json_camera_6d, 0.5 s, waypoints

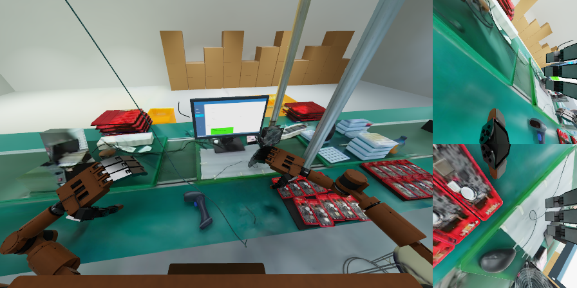R 298 191 778, 6 76 65, 2 65 -76, 114, tips -132 -30 147, -226 -162 111, -203 -194 107, -176 -221 94. L -425 225 622, 1 54 84, -1 -84 54, 121, tips -132 38 143, -217 178 106, -191 208 105, -162 233 93. Base. Camera 672, 0 -79 -61
{"right": {"position": [0.298, 0.191, 0.778], "rotation": [0.998, -0.056, -0.026, 0.017, 0.647, -0.762], "gripper": 0.114, "thumb": [-0.132, -0.030, 0.147], "index": [-0.226, -0.162, 0.111], "middle": [-0.203, -0.194, 0.107], "ring": [-0.176, -0.221, 0.094]}, "left": {"position": [-0.425, 0.225, 0.622], "rotation": [-1.000, 0.016, 0.002, -0.012, -0.839, 0.544], "gripper": 0.121, "thumb": [-0.132, 0.038, 0.143], "index": [-0.217, 0.178, 0.106], "middle": [-0.191, 0.208, 0.105], "ring": [-0.162, 0.233, 0.093]}, "base": [0.000, 0.000, 0.000]}

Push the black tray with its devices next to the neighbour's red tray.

{"right": {"position": [0.331, 0.193, 0.788], "rotation": [0.998, -0.060, -0.013, 0.029, 0.643, -0.765], "gripper": 0.114, "thumb": [-0.136, -0.029, 0.146], "index": [-0.225, -0.161, 0.112], "middle": [-0.203, -0.194, 0.107], "ring": [-0.176, -0.220, 0.094]}, "left": {"position": [-0.425, 0.225, 0.622], "rotation": [-1.000, 0.015, 0.002, -0.012, -0.839, 0.544], "gripper": 0.121, "thumb": [-0.132, 0.038, 0.143], "index": [-0.216, 0.178, 0.106], "middle": [-0.191, 0.208, 0.106], "ring": [-0.161, 0.233, 0.094]}, "base": [0.000, 0.000, 0.000]}
